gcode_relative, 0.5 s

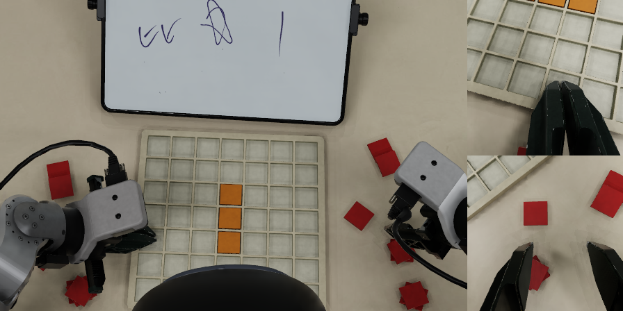R 271 -212 31, 37 43 -82, 75 -66 -1, 47. L 259 79 14, 13 -70 -70, -98 -18 0, 3. Camera -4 7 864, 39 -3 -92, -4 -100 2

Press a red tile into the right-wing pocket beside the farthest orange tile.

T1 G91 G1 X1.2 Y21.0 Z-6.1 A0.0 B0.2 C0.0 S45.9
T2 G91 G1 X0.0 Y0.0 Z0.6 A0.0 B0.0 C0.0 S2.3
